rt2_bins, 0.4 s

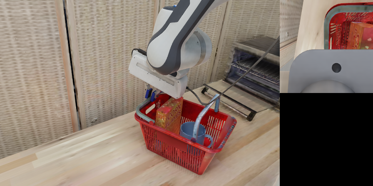R 466 97 167, 19 7 -98, -91 -36 -20, 10. Camera -89 518 570, 72 -49 -49, -55 -84 2

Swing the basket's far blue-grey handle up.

0 123 126 137 142 94 127 236
